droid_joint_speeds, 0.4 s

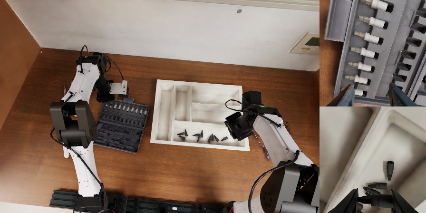R joints -3 99 69 -53 -3 56, 335 -258 86, 11 4 -99, -85 -51 -12, 34. L joints 6 131 115 -79 7 87, 421 282 79, -10 -15 -98, -98 -17 12, 36. Camera 58 35 845, 43 3 -90, 10 -99 2

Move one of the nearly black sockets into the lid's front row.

[0.14, 0.20, 0.33, -0.29, -0.37, 0.27, 0.70, -0.07, -0.06, -0.05, -0.10, 0.37, -0.62, 0.62]
